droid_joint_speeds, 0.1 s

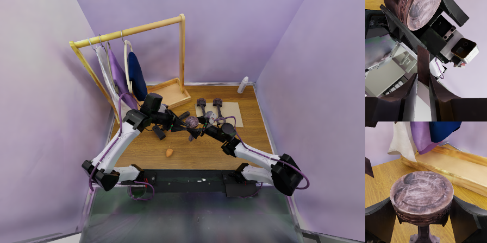R joints 42 65 29 42 -19 2, 247 -10 251, 49 87 9, 87 -49 -2, 71. L joints -33 73 82 -53 39 -88, 186 27 339, 12 -83 -55, 57 -40 72, 16. Camera -143 40 976, 49 0 -87, -1 -100 0

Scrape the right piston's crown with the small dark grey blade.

[0.00, 0.00, 0.00, 0.00, 0.00, 0.00, 0.65, -0.03, 0.26, 0.20, 0.04, -0.05, 0.00, 1.00]
